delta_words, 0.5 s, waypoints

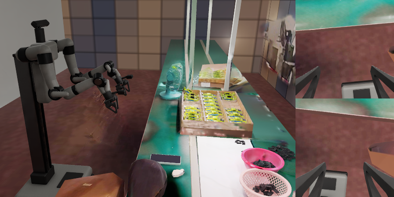R -204 668 1621, 44 90 -1, -1 0 -100, 65. L -157 658 1938, 54 84 -11, -20 0 -98, 89. Base. Camera 843, 0 34 94, 100 0 0

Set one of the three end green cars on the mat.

R right 0 open 1 B522508500
